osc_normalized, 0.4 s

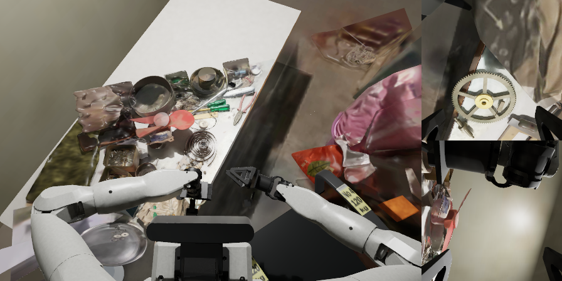R 449 -76 195, 28 94 18, -23 -11 97, 90. L 401 64 44, 0 1 -100, 4 100 1, 89. Camera 54 -28 1281, 43 2 -90, 2 -100 -2

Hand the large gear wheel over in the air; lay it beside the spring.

[0.015, -0.019, 0.009, 0.037, -0.009, -0.014, -1.00, 0.004, -0.004, -0.056, 0.000, 0.000, 0.000, -1.00]
